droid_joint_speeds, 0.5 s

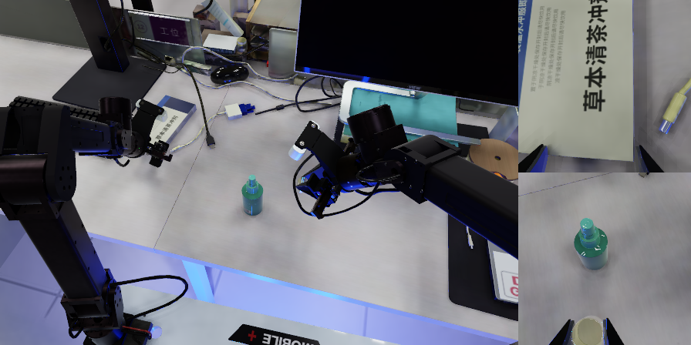R joints 37 87 69 -31 -23 -27, 285 -3 166, 20 67 -71, 95 -30 -1, 20. L joints 15 98 52 -2 8 26, 420 391 25, 62 3 -78, -18 -97 -18, 56. Camera -121 0 725, 59 12 -80, 20 -98 0

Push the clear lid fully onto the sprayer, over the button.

[0.00, 0.00, 0.00, 0.00, 0.00, 0.00, 1.00, 0.03, 0.36, 0.76, -0.47, 0.13, -0.03, 0.44]
